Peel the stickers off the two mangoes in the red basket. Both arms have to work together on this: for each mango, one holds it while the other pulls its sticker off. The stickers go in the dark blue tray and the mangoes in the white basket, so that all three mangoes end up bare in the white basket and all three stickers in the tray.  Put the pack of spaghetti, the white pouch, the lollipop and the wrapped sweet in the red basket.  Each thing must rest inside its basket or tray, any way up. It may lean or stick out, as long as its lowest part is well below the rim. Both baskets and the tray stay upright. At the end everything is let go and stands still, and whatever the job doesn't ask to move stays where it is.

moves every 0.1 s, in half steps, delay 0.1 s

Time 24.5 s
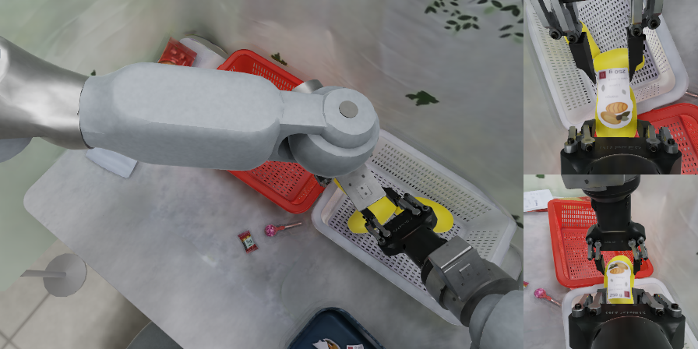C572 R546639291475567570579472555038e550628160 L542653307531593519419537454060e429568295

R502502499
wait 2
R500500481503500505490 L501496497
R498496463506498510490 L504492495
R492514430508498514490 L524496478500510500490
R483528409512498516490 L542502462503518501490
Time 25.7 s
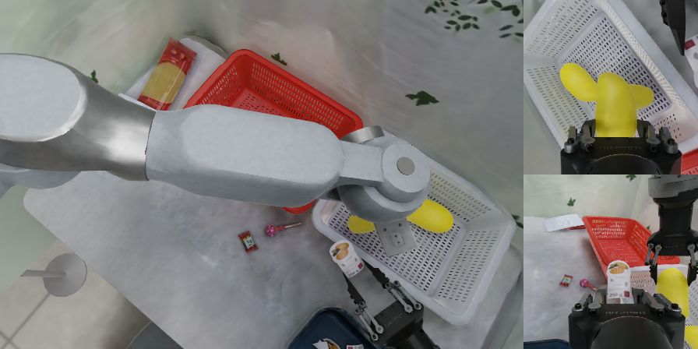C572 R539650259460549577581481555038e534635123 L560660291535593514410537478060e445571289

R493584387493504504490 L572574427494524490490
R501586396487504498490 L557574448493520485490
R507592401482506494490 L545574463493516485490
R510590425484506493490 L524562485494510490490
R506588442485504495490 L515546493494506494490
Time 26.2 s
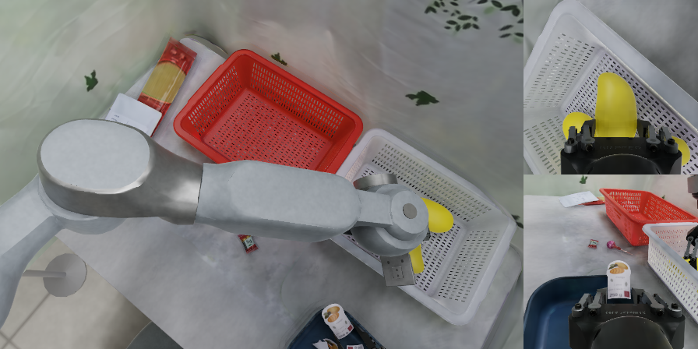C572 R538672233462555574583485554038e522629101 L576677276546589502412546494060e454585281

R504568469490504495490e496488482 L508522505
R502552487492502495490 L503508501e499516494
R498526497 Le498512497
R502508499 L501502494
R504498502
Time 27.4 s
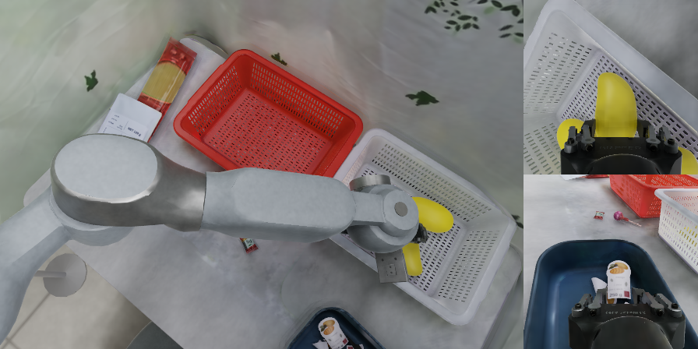C572 R539685227465562571584486553038e520627097 L577682276548588500412548494060e454589279

hold
R500500500500502500518 L500500500502500499516
R500500500500502500518 L500500500502500499516
R497500499499500503516 L497500499500500500514
R497502499499500503505 L497502502500500500505
hold
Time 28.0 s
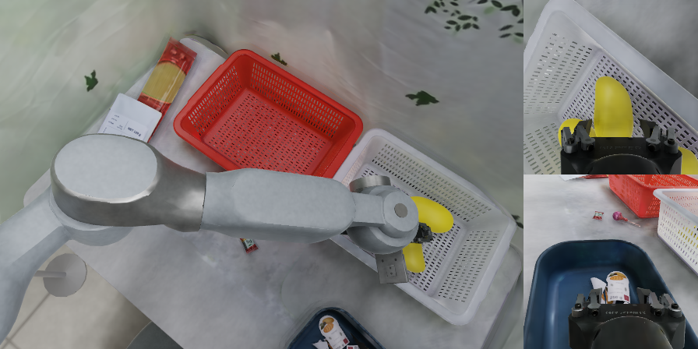C572 R539685227466562571584487553054e520627097 L577682276548588501413548495074e454589279

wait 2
L500500500
R498498501 L498498501
R498478504 L487478501501502502500
R496456505504502502500 L475460501502504503500
R492432521513512513500 L457436506509520511500
R484424536518522524500 L440426502516534518500
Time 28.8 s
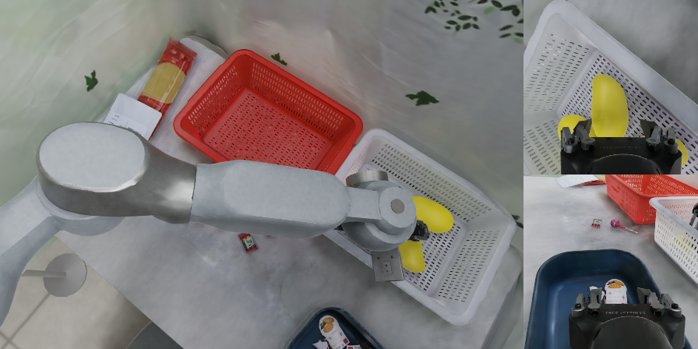C572 R538678229466559573586488550055e519628097 L572677277545589500411545499075e451586282

R460440560514520522500 L433420509522540520500
R439456576510512515500 L426424506523544521500e476442526
R414480589500498504500 L415434508522546524500e473448524
R406504594492488498500 L411438508522546524500
R399516596487478494500 L396456515524544523500
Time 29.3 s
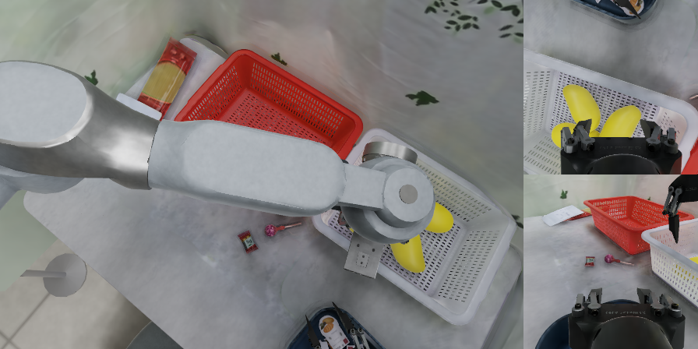C572 R525669245466551579591497541055e512634106 L552660279527596503411523539075e444571289

R402526592481474493500e560532608 L385474515522542524500
R410530579481474493500 L374500517520536525500
R420530571481476493500 L376512521519532523500
R444524549485484495500 L371522528519518526500
R463512535492488495500 L375520533518506529500
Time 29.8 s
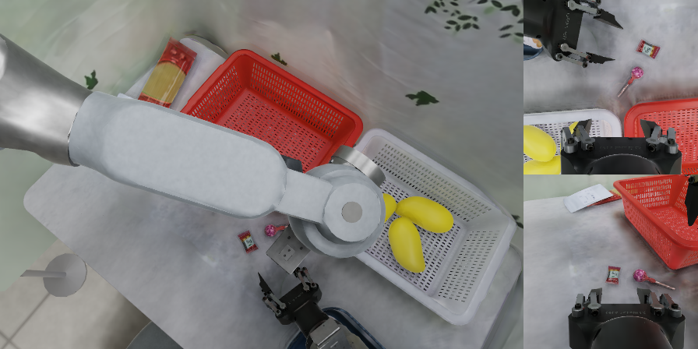C572 R503676265456565562581500558055e523641130 L522658285508598516425495566075e432561295

R485510514496494498500 L378520538519500531500e488462503
R494504506 L375522542520496532500e497460499
Re484506505 L377520548524492535500
Re483506506 L380522546521488534500
L390522543520488532500
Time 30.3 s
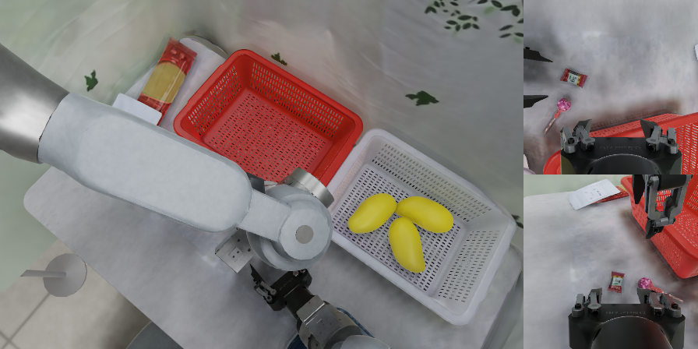C572 R500677268454567559579500561055e524642137 L490664296479592533429462560075e429555295

R501504497 L393522541519486531500e533472489
R501504497 L392520546520486532500e552460482
L391514559524484535500
L384518560525482536500
L381520558525480536500e564506474
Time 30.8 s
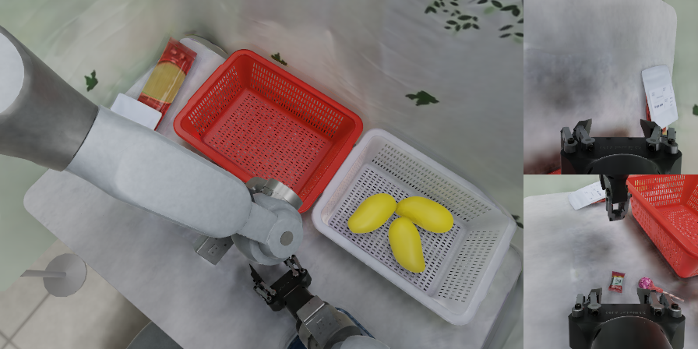C572 R500678268454567559579500561055e523642137 L461669307449574543439433542075e438551293

Re484506505 L392518553525482532500e560514475
Re484506505 L407514551521484527500
L435510536514490519500
L458506526510492513500e533512484
L485502514506496506500e528500485
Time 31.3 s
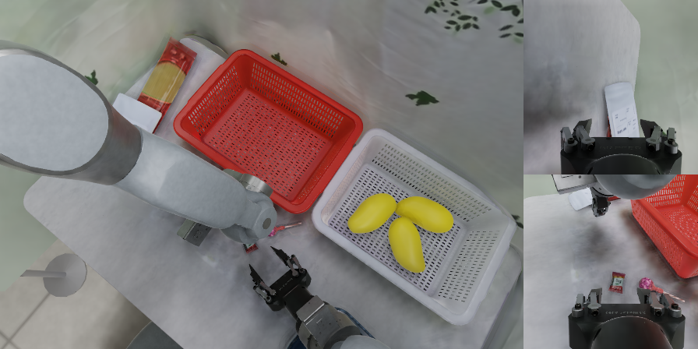C572 R499678268454567559579500561055e521643137 L437674317427552545453415522075e448556289

L497498511
L502498503
hold
hold
hold
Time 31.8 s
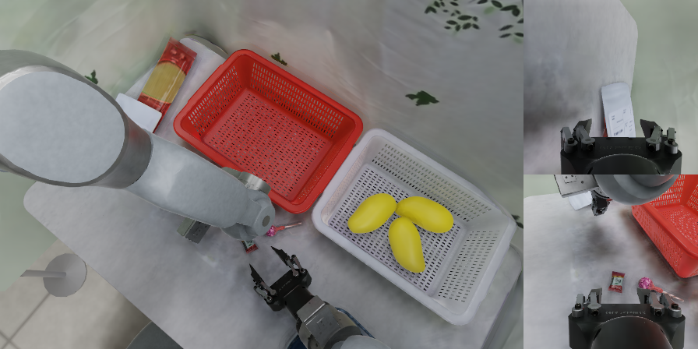C572 R499678268454567559579500561055e521643137 L435674319426550545454414520075e451557287

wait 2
R492512510500504500500 L493514507499502503460
R482526521500510500500 L484530512498504508460
R467542530498512501500 L473544517498506513466
R458552535498514501500 L472548520500508512485e523550483
R465544531498508501500 L471534521500504507495e516528488
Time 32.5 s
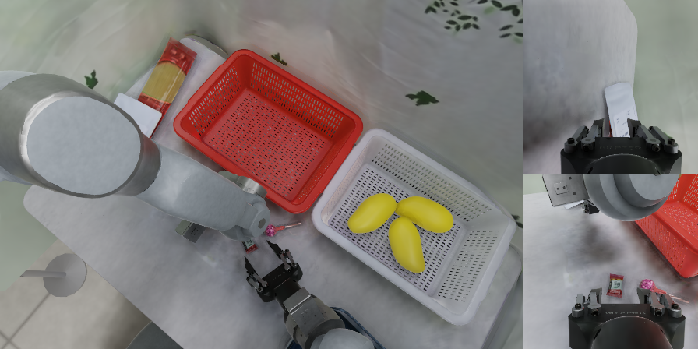C572 R496683273459567562583499555055e515645139 L432680321425546547460411522034e452563286

R473532521 L471516521
R494516513 L473504521
R500504507 L473502517
R502500503e521496499 L476502515
R502498503e522496498 L477502512
